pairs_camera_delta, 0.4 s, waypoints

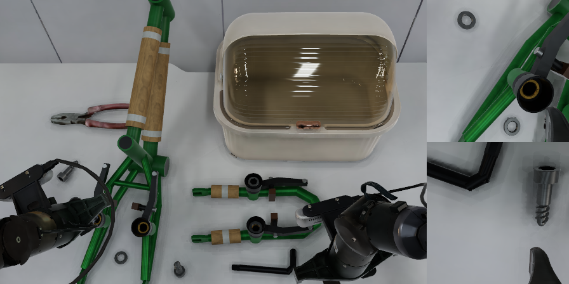R 207 220 783, 5 54 84, 97 -24 10, 31. L -211 124 774, 20 1 98, 86 -49 -17, 18. Camera 852, -5 -54 -84

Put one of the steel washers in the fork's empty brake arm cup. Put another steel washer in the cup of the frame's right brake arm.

R: position x=-1 y=-1 z=+0 rotation rx=+0.2 ry=-0.1 rz=+0.1 grip=-1 | L: position x=+14 y=+28 z=+18 rotation rx=+4.7 ry=-0.6 rz=+21.2 grip=+2
